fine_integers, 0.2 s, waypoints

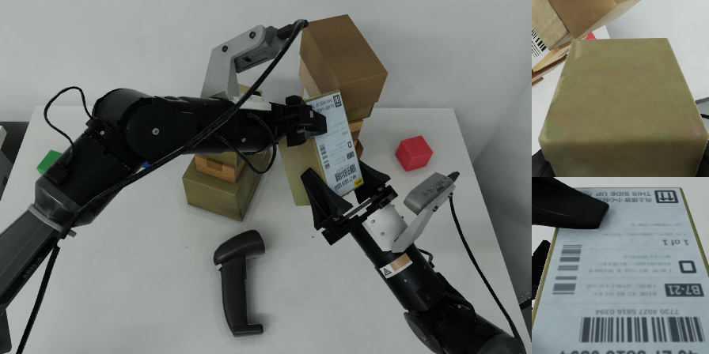R 301 -109 311, 78 57 26, 63 -68 -37, 79. L 333 -67 357, 41 -74 -53, -32 -66 67, 57. Camera -19 -9 779, 55 -3 -83, -1 -100 3
30110,-10893,31110,-15356,-1824,-17538,7885,33293,-6661,35690,22048,-1600,6672,5723

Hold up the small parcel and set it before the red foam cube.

30114,-10718,30890,-15423,-2020,-17511,3772,33329,-6752,35649,22046,-1600,6664,8274
